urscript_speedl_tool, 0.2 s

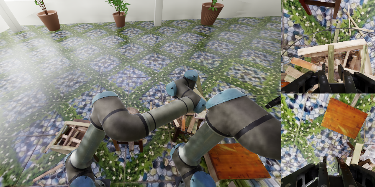R 743 619 465, -7 99 16, -93 -1 -37, 24. L 276 775 574, 0 100 0, -3 0 100, 36. Camera 1150, -2 73 69, 100 3 0

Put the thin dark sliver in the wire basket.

speedl(in_tool([0.000, 0.000, 0.000, 0.00, 0.00, 0.00]), a=5) # right
rq_move(183) # right
speedl(in_tool([0.119, 0.145, -0.105, -0.01, -0.03, -0.78]), a=5) # left
rq_move(152) # left
